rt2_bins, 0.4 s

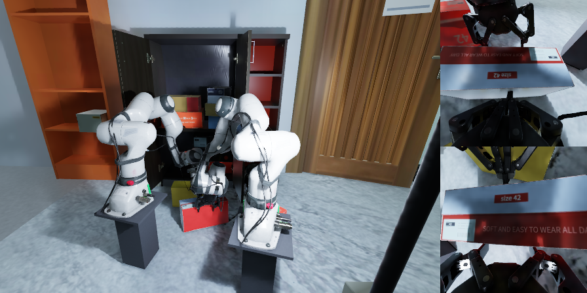R 254 35 133, 7 27 -96, 56 -81 -18, 90. L 360 115 136, -58 -26 -78, -50 86 9, 1. Camera -730 -333 921, 91 26 -33, 27 -96 1

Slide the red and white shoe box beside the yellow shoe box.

0 128 154 129 129 128 111 0 130 149 128 126 127 110 255
